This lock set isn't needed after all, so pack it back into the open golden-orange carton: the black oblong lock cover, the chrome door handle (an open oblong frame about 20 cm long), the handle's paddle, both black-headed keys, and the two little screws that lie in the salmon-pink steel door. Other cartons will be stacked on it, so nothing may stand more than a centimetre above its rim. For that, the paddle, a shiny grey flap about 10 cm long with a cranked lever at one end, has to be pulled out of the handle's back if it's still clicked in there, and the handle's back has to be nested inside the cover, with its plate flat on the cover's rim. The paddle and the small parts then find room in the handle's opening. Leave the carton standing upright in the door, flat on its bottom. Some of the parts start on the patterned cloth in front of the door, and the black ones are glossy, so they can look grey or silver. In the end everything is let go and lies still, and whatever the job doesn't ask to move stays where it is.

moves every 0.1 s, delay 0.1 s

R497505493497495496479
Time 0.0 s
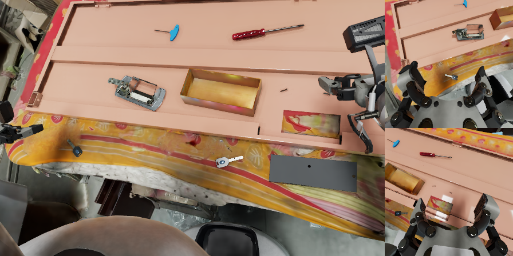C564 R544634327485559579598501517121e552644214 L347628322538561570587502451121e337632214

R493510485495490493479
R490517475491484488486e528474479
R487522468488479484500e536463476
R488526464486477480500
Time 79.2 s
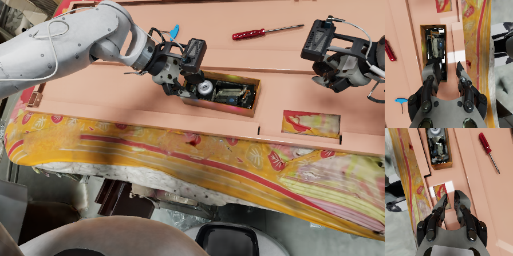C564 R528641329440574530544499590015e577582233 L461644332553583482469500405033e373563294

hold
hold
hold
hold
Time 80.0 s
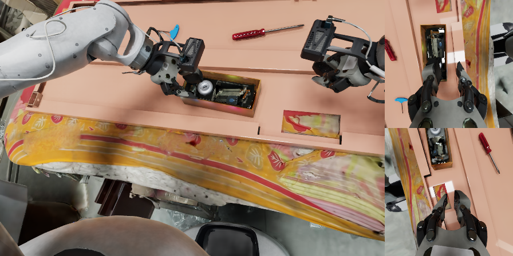C564 R528641329440574530544499590015e577582233 L461644332553583482468500405033e372563294

hold
hold
hold
hold
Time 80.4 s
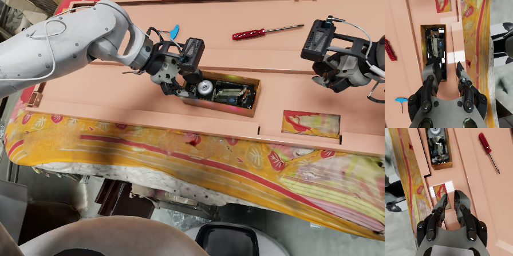C564 R528641329440574530544499590015e577582233 L460644332553583482468500405033e372563294

done
